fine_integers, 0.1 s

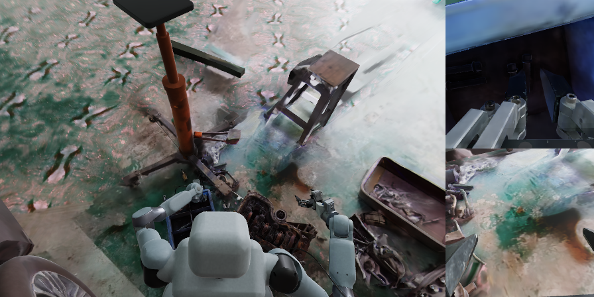R 428 -456 396, 76 29 -58, 38 -93 3, 101. L 484 137 38, 14 -11 -98, 8 -99 12, 16. Camera -86 -3 1631, 54 1 -84, 3 -100 1
42815,-45603,39558,-26093,-5340,-13643,10140,48447,13729,3839,30200,1310,2062,1595

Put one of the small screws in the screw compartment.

42815,-45603,39558,-26093,-5340,-13643,10140,48505,14255,3643,30299,1270,2074,1598
